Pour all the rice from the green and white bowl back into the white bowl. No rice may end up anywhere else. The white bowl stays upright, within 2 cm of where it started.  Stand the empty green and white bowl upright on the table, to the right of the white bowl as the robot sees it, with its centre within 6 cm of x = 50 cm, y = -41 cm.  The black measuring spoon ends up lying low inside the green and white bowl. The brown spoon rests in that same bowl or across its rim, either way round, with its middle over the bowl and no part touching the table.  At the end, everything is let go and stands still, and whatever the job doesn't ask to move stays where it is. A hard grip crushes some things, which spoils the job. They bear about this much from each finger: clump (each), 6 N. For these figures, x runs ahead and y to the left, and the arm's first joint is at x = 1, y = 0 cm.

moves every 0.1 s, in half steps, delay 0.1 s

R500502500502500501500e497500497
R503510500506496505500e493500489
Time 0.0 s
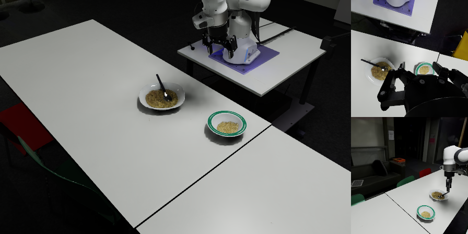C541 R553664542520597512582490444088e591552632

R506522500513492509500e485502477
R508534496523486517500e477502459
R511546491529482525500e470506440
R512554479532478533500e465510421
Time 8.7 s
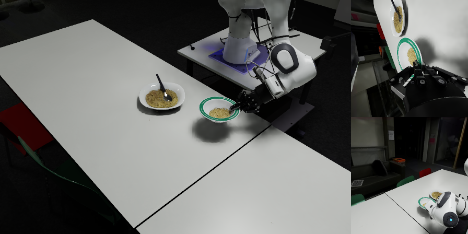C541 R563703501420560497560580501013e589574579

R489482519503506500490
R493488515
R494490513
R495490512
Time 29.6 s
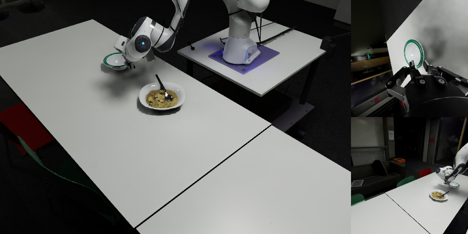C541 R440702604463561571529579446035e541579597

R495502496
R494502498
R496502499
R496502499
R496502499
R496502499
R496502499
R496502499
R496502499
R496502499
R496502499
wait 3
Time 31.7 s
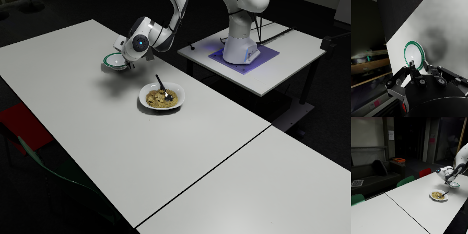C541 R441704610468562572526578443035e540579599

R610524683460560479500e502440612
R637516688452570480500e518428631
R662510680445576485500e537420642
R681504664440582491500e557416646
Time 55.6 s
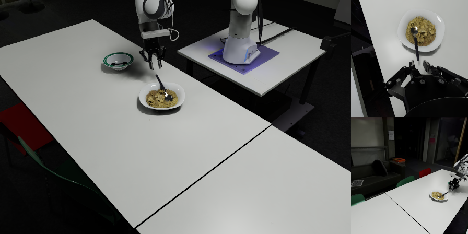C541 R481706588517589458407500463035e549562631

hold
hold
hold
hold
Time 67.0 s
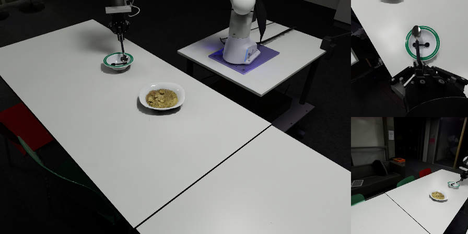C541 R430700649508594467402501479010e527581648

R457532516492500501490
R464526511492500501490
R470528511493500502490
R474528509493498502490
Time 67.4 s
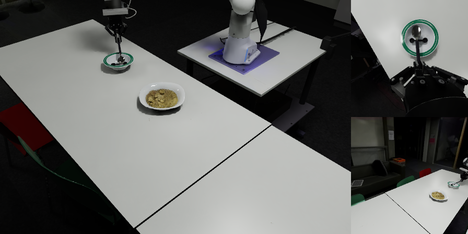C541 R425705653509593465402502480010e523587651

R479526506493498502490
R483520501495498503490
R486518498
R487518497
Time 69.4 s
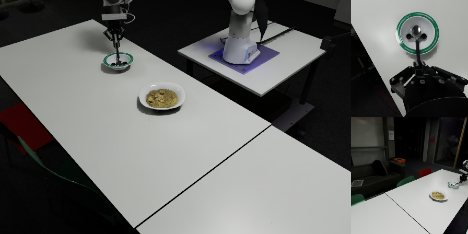C541 R422712654508592462402499479010e519593652

R502498501501500498540
R503500500501500498540
R503500500501500498540
R503492500500500497540
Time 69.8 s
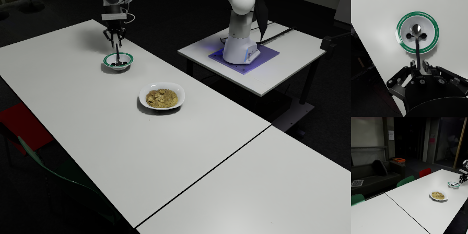C541 R422712654508592462402499479034e519593652

R503484503498500499540
R501466508498500499540
R502450513498500499530
R504426517500500497521
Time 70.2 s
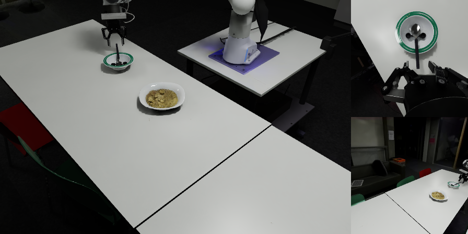C541 R421711655507592463402499479071e519593652

R506406521500500497512
R510402522
R513408522
R516428519
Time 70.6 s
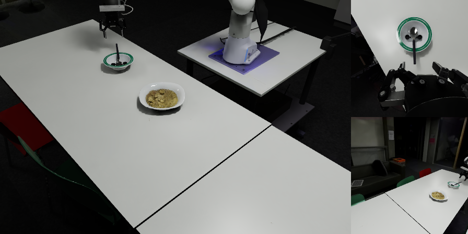C541 R419700657506592462402498478088e521590652

R517448514500502494500
R518470510501502493500
R518484507501502493500
R516490506501502493500
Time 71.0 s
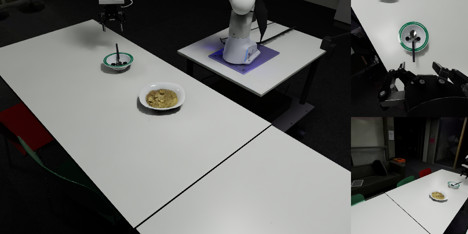C541 R419693659506592462402497478088e523588653

R516492506501502493500
R515490504502502494500
R513490506502502494500
R512492505
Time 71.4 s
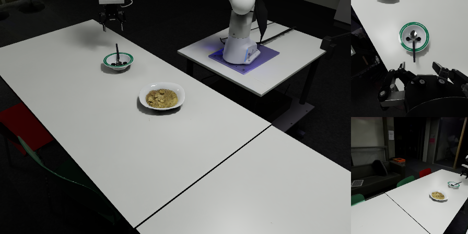C541 R420693659507592462402499479088e523588653

R509492502
R506494500
R503496497
R503498497
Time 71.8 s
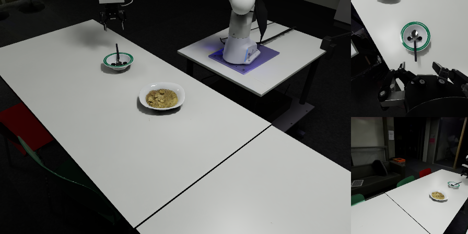C541 R421692660508592463402500479088e523587653

R503500497
hold
hold
hold
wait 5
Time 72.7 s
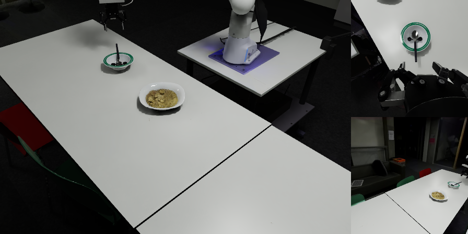C541 R421692659509592462402501479088e523587653

hold
hold
hold
hold
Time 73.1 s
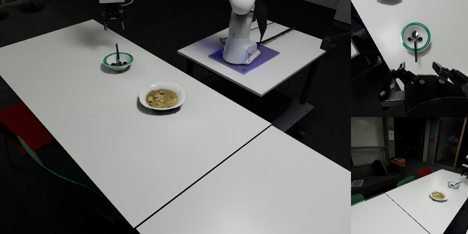C541 R421692659509592462402501479088e523587653

hold
hold
hold
hold
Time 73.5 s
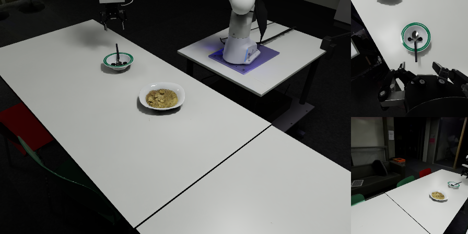C541 R421692659509592462402501479088e523587653

hold
hold
hold
hold
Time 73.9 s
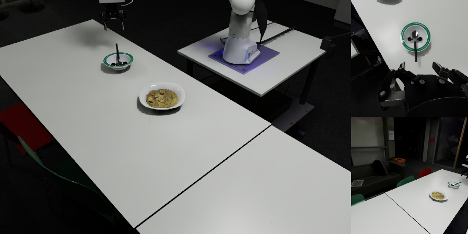C541 R421692660508592463402501479088e523587653

done
